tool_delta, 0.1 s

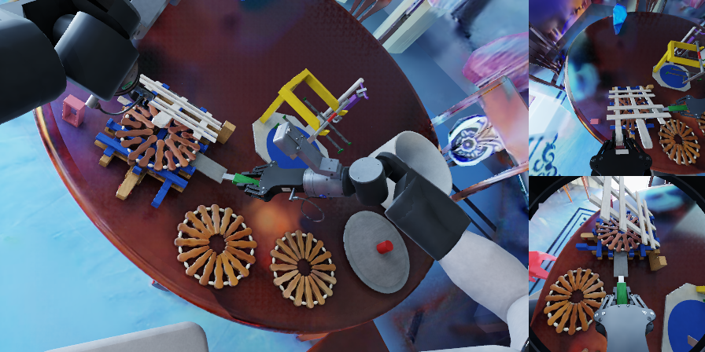R 285 634 382, -60 77 21, 33 0 94, 22. L 16 494 401, 17 85 49, 94 0 -33, 14. Camera 697, 40 77 49, 89 -46 0

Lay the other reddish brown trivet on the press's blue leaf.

R481500483500500500478 L500500500500500500493
